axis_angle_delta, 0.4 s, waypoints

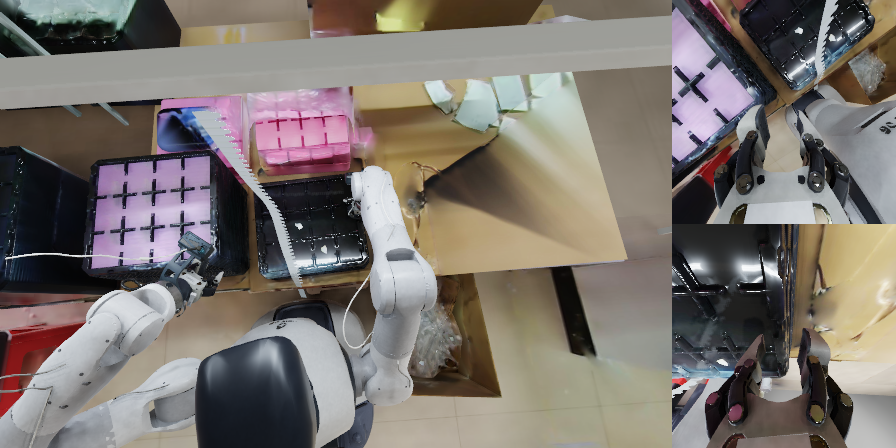R 458 -239 120, -4 4 -100, 5 -100 -5, 45. L 275 162 372, 43 -29 -86, -56 -83 0, 39. Camera 180 -138 1145, 24 -1 -97, -7 -100 0

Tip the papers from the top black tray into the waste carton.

right position: 0.0 0.3 -0.6; gripper: 4.5
left position: 0.0 0.0 0.0; rotation: -0.25 -0.85 -0.46 0.1; gripper: 3.9
